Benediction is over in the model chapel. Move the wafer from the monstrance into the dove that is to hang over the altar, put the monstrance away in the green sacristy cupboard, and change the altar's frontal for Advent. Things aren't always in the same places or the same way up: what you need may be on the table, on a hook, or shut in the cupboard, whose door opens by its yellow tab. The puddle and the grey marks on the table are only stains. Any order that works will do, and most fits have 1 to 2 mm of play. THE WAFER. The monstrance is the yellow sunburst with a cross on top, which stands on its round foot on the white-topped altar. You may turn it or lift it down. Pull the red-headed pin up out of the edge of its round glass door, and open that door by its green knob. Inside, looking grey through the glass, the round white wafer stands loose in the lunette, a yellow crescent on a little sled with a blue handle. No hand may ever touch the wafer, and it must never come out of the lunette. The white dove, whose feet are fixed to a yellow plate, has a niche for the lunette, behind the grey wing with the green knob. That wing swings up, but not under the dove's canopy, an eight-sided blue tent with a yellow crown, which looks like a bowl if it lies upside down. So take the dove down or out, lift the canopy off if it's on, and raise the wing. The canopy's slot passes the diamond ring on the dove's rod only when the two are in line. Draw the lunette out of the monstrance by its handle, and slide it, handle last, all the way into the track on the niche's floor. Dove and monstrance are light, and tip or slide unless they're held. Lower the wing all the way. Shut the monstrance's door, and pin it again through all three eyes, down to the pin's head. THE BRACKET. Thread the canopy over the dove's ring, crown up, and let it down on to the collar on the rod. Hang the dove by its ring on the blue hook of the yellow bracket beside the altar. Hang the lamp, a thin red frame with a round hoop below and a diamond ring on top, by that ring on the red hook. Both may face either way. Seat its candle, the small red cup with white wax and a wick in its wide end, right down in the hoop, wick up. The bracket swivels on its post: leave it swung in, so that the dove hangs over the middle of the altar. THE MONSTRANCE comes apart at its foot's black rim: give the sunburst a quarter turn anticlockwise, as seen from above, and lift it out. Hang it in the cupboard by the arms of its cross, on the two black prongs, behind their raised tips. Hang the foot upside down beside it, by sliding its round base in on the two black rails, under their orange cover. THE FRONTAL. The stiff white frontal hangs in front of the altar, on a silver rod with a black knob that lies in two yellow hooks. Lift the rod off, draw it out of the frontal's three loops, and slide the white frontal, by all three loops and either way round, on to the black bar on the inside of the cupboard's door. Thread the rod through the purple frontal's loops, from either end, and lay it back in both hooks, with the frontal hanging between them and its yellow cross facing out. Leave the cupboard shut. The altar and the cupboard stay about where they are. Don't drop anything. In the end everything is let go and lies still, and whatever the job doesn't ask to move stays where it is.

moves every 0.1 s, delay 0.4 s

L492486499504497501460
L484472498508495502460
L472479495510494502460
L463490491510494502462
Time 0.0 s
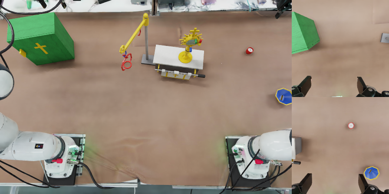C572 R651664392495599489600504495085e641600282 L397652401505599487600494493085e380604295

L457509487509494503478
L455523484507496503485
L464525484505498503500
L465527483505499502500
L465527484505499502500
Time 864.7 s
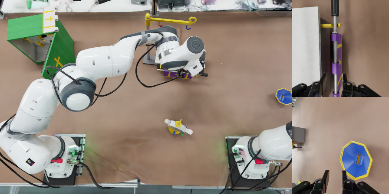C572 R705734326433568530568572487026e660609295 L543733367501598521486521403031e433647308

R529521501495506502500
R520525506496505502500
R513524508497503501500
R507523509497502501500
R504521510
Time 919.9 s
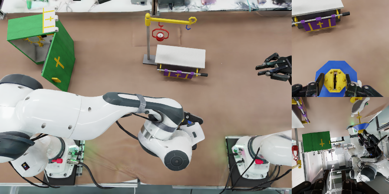C572 R615673334403521489508486401024e657600242 L538711289521584550592500461042e416607271

L499500498
L499500498
L499500498
L499500498
L498500498
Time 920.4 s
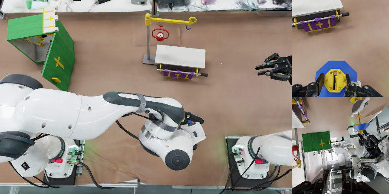C572 R615673334403521489508486401024e657600242 L539711289521584550592500461042e416607271

L498499498
L499499498
hold
L498499499
L497499499
L496498499
L495498499
L495498499
L495498500
L495498500
L495498500
L495498500
L495498500
L495498500
L495498500
L496498500
L496498501
L496498501
L496498502
L497498502
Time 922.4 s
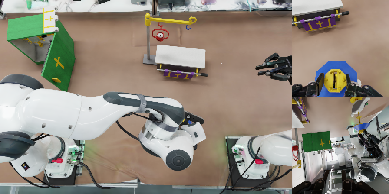C572 R615673334403521489508486401024e657600242 L538711289521585549592501461042e416607271

L496496502
L496494502
L496492502
L496490502
L497492502
L497494502
L497498502
L497501502
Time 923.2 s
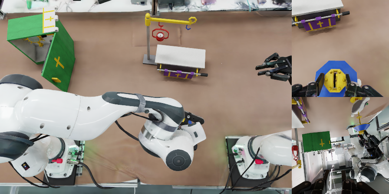C572 R615673334403521489508486401024e657600242 L538710288520585549592501461042e415606271

L497504502
L497505502
L498506502
L499506502
L499505502
L500505503
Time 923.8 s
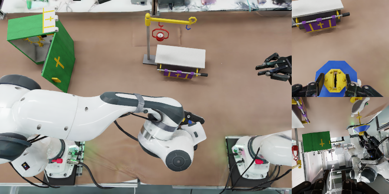C572 R615673334403521489508486401024e657600242 L538708288520585549592501461042e415606270

L500504503
L501504503
L501503503
L501503502
L501503502
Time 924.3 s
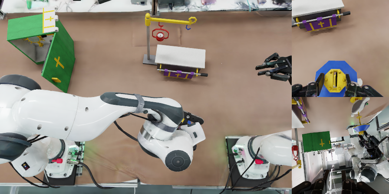C572 R615673334403521489508486401024e657600242 L537709288520585549592502460042e415606271

L501503502
L501503502
L501503502
L501503502
L502502502
L503501502
L504501502
L504500501
L504501501
L504501501
L504501501
L504501501
L504501501
L503501500
L502501500
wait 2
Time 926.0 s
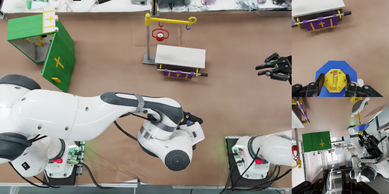C572 R615673334403521489508486401024e657600242 L537710289520585550592502461042e415606271

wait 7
L501500500
L502500500
L503500500
L503500499
L503500499
L503499499
L503499499
L503499499
L503499499
L503499499
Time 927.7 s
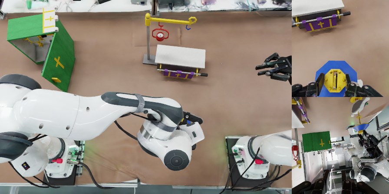C572 R615673334403521489508486401024e657600242 L537710289521584550592501461042e415606271

L503499499
L503499499
L503499499
L503499500
L502499501
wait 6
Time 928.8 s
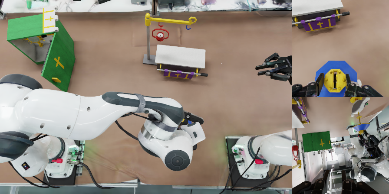C572 R615673334403521489508486401024e657600242 L538710289521584549592500460042e415606271

L499501500
L499503500
L499504500
L499505500
L498505500
L498506500
L498507500
L498509500
L498509500
L497509500
L497509500
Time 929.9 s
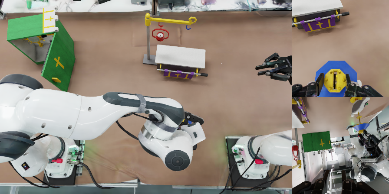C572 R615673334403521489508486401024e657600242 L538711289521584550592501460042e416607271

L497509500
L497509500
L497509499
L497509499
L497509499
L497509499
L497509499
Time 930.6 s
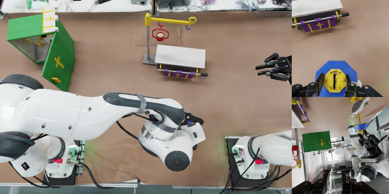C572 R615673334403521489508486401024e657600242 L539711289521584550592501460042e416607271

L497509499
L497509499
L497509499
L497509499
L497509499
L497509499
L497509499
L497509499
L497507499
L496505499
L496503500500499500490
L496501500
L495500500
L495498501
L495498501
L495498501
L495498501
L495498501
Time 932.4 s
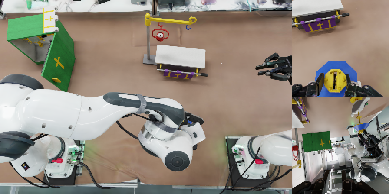C572 R615673334403521489508486401024e657600242 L538711289521584550592500461042e416607271

L495498501
L495498501
L495498501
L495498500
L495498500
L495498500
L496498500
L499496499
L501493499
L502494498
L502495498
L502496498
L502497498
L502497498
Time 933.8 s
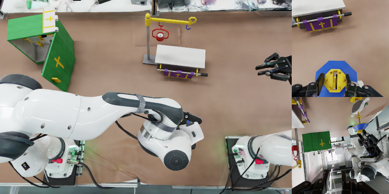C572 R615673334403521489508486401024e657600242 L537711290520584551592501462042e415606271

L502497498
L502497498
L501498498
hold
hold
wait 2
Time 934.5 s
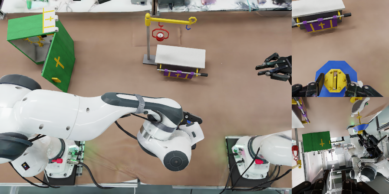C572 R615673334403521489508486401024e657600242 L537710290521584551592500462042e415606271

L501502500
L500504500
L500504500
L501503500
L501503500
L502502500
L502502500
L502502500
L502502500
L502502500
L502502500
L502502500
L502502500
L502502500
L502502500
L502502499
L503502499499501499490
L503501499
L503501499
L503500500
L502501500
